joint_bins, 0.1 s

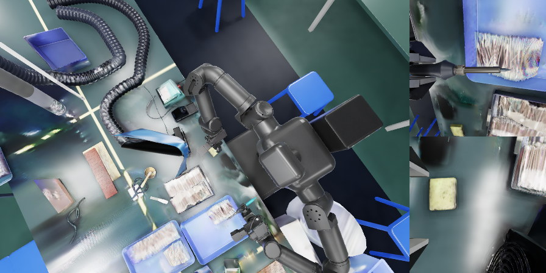R joints 64 -107 -13 -141 -117 11 -50, 192 -264 69, 12 1 -99, 16 -99 1, 83. L joints -46 75 -72 -132 152 29 52, 238 131 150, -8 -46 -88, 10 -89 45, 21. Camera 341 -102 1505, -9 -16 -98, -85 52 0

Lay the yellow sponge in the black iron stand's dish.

132 123 124 129 124 126 128 200 128 128 128 128 128 128 128 0
